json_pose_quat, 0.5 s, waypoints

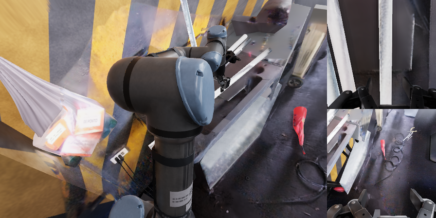R 376 -311 396, 46 -2 -89, 1 -100 3, 88. L 692 227 58, -1 -1 -100, -38 -93 1, 66. Camera 72 8 736, 44 48 -76, 49 -84 -24
{"right": {"position": [0.376, -0.311, 0.396], "rotation": [0.012, 0.971, 0.009, 0.238], "gripper": 0.088}, "left": {"position": [0.692, 0.227, 0.058], "rotation": [0.004, 0.982, -0.191, -0.002], "gripper": 0.066}}

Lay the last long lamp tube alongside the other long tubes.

{"left": {"position": [0.693, 0.227, 0.023], "rotation": [0.003, 0.981, -0.191, -0.002]}}
